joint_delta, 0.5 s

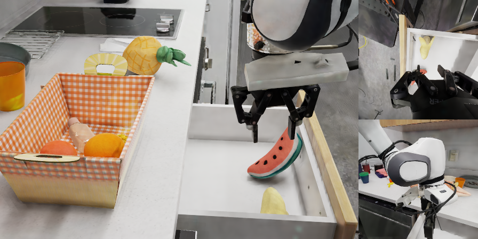R joints 16 5 -47 -144 -4 148 39, 389 -256 215, -6 -9 -99, 91 40 -9, 59. Camera 299 403 607, 32 -81 -49, -93 -37 0

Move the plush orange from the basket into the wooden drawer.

R581434564672397223620507
